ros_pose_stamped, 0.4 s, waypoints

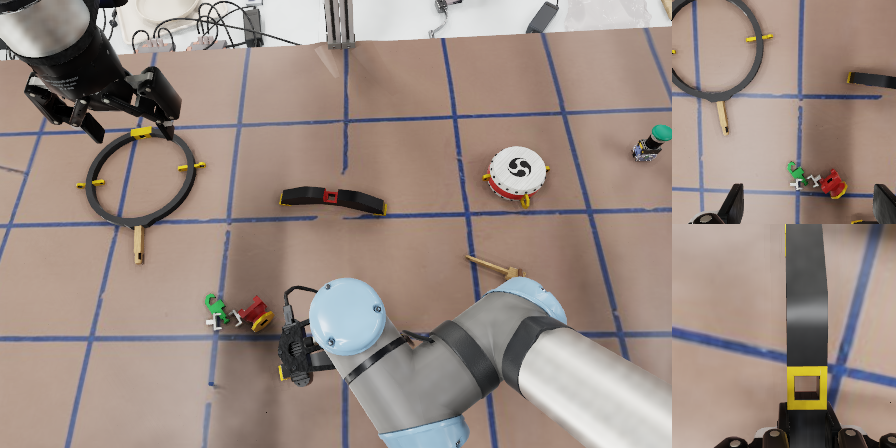R 279 -24 68, 0 0 -100, 97 23 0, 25. L 508 246 366, 0 2 -100, 1 -100 -2, 87. Camera 188 -38 806, 40 6 -92, 0 -100 -7
right_pose: {position: {x: 0.2793, y: -0.0240, z: 0.0681}, orientation: {x: 0.619, y: 0.786, z: -0.001, w: 0.001}}
right_gripper: {position: 0.0252}
left_pose: {position: {x: 0.5078, y: 0.2456, z: 0.3660}, orientation: {x: -1.000, y: -0.007, z: -0.002, w: 0.010}}
left_gripper: {position: 0.0875}

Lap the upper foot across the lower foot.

right_pose: {position: {x: 0.4143, y: -0.0071, z: 0.1003}, orientation: {x: 0.413, y: 0.911, z: -0.006, w: 0.002}}
right_gripper: {position: 0.0002}
